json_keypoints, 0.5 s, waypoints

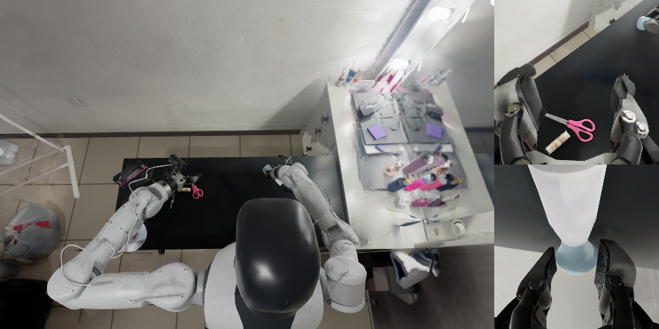R 508 -81 19, 40 35 -85, -65 76 0, 41. L 441 270 232, 68 -57 -47, -64 -77 0, 70. Camera 67 42 1259, 36 -1 -93, -2 -100 0
{"right": {"points": [459.7, -122.4, 120.5, 527.6, -104.2, 18.5, 487.9, -57.8, 18.7]}, "left": {"points": [359.4, 338.6, 288.1, 411.6, 235.9, 232.0, 469.6, 305.0, 232.0]}}

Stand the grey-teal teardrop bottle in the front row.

{"right": {"points": [459.0, -122.3, 179.2, 513.2, -88.6, 77.1, 500.2, -73.5, 77.2]}, "left": {"points": [359.4, 338.6, 288.3, 411.4, 235.7, 232.3, 469.6, 304.8, 232.3]}}
